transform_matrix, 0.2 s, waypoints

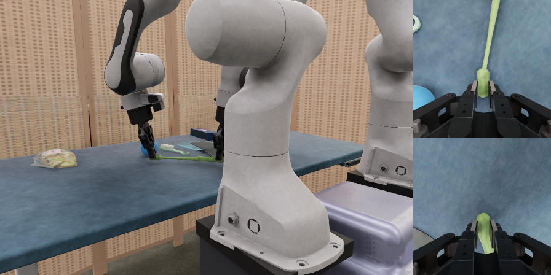R 366 41 42, 15 8 -99, -49 87 0, 16. L 525 206 37, -14 -22 -97, -84 55 0, 15. Camera -368 614 280, 80 -56 -19, -57 -82 0
right matrix: -0.858 -0.491 0.149 0.366 -0.484 0.871 0.083 0.041 -0.170 -0.001 -0.985 0.042; gripper: 0.016
left matrix: -0.530 -0.837 -0.138 0.525 -0.809 0.548 -0.216 0.206 0.256 -0.003 -0.967 0.037; gripper: 0.015

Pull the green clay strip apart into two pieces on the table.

right matrix: -0.858 -0.492 0.150 0.361 -0.484 0.871 0.088 0.037 -0.174 0.003 -0.985 0.041
left matrix: -0.540 -0.828 -0.151 0.524 -0.800 0.561 -0.213 0.212 0.261 0.006 -0.965 0.040; gripper: 0.014
